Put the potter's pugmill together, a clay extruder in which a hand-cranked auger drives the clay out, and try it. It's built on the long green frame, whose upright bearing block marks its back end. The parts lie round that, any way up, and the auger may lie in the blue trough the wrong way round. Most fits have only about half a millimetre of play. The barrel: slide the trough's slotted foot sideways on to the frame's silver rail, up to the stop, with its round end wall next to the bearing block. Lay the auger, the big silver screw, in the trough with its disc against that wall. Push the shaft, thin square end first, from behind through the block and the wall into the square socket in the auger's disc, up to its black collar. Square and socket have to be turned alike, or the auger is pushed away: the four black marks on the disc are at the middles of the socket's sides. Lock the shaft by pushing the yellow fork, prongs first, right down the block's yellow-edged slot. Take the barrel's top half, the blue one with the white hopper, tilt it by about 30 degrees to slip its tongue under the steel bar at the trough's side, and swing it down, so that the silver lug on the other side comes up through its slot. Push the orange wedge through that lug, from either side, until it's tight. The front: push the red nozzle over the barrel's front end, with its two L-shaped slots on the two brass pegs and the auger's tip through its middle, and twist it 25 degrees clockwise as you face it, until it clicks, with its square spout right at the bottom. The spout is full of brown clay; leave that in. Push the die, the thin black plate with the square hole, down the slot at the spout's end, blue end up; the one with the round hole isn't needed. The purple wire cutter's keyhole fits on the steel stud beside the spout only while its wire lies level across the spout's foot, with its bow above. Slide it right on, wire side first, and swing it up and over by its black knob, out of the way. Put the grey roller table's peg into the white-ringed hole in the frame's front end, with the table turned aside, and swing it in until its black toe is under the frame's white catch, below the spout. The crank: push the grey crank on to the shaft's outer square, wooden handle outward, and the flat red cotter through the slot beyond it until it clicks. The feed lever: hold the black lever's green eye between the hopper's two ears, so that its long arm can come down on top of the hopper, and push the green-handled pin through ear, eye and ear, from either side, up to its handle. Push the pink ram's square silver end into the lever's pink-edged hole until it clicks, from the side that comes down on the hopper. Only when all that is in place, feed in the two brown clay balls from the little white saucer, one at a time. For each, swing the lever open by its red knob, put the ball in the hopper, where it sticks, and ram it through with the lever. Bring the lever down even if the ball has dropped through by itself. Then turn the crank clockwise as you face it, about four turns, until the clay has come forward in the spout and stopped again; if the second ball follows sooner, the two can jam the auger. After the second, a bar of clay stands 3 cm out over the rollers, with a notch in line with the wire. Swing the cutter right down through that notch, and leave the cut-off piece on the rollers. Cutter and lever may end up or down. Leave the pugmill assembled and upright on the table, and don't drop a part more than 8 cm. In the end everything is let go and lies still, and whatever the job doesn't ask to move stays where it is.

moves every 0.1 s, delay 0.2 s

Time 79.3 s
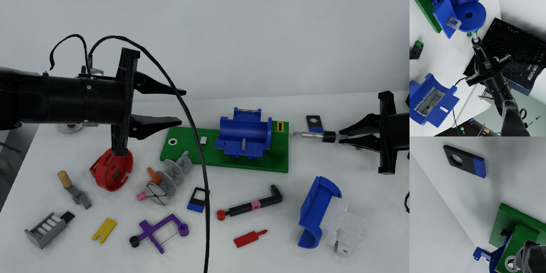C546 R558620365433560544486547413010 L487581346582545536523417551036

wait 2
L503503497504505504500
L506507494507510508500
L510514489514519515500
L513519487519526520500
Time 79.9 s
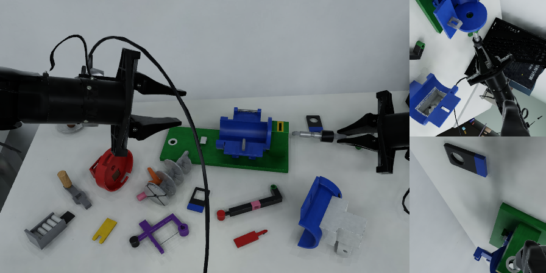C546 R557620365434560544486548413010 L487582345582546535525417549036

L514524485521532523500
L512527485522534524500
L508528485522535523500
L506528486522535523500
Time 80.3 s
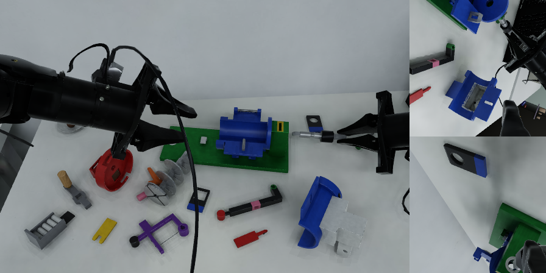C546 R557620365434560544486548413010 L490588341579557522553418523036

L503527488522536522500
L502526490522537521500
L499525493521538520495
L498525494520538520495
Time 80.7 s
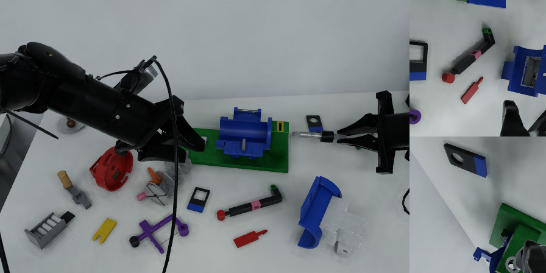C546 R557620365434560544486548413010 L491596335569572508572434480036

L496523497520538519494
L495522498519539519500
L493520501519539519500
L493519503518540519500
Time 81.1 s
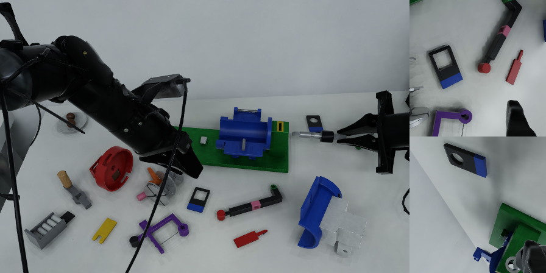C546 R557620365434560544486548413010 L489604333553585499566458438030

L492517506517540519495
L491515508516540519495
L491512511515540519495
L491511513515540519500
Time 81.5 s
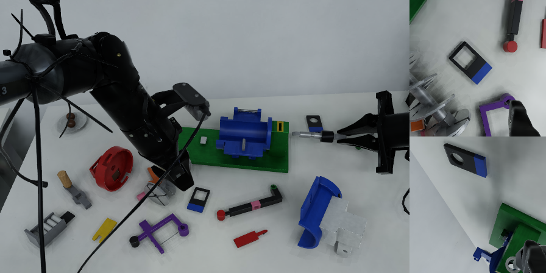C546 R557620365434560544486548413010 L485609334533594496538483409026

L491508515514541520500
L492507517513541520500
L492505520512541521500
L493504521511540521500
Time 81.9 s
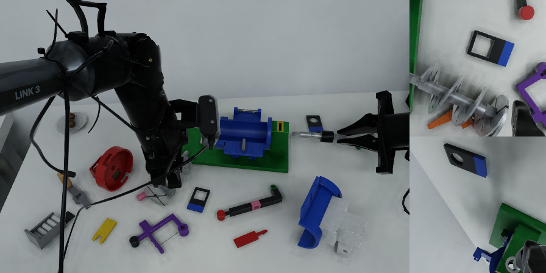C546 R557620365434560544486548413010 L482612337512599501495502400022

L494503521509536521500
L494503519507532520500
L495505515504524515500
L497507511502518511500
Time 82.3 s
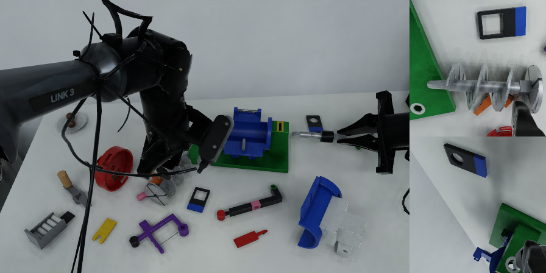C546 R557620365434560544486548413010 L479613343492599511454506412022

L500505507501510506500
L502503504501506503500
L504501503501503501500
L505501503
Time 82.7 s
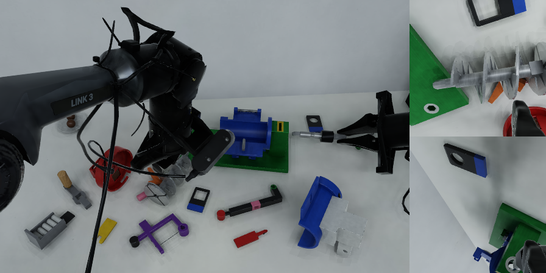C546 R557620365434560544486548413010 L476614346483597515438501421022

L505501503
L505501503
L504501502
L502501501
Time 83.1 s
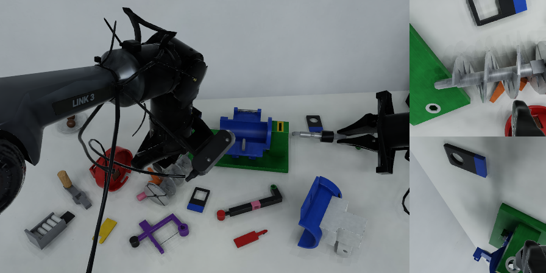C546 R557620365434560544486548413010 L477614346483597515438501422022

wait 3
L499508502
L498516503501500501500
L497515503
L496517502
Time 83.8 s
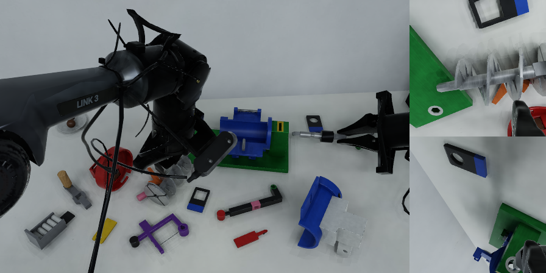C546 R557620365434560544486548413010 L477615346482597515437501423022

L496516501
L495516500499498501500
L495515500
L494513500
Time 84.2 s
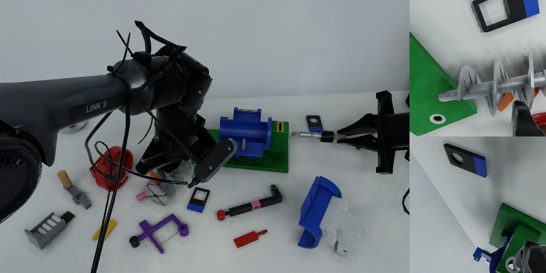C546 R557620365434560544486548413010 L477619347482597516435501424022

L494513500
L495510500
L494510500
L493510500
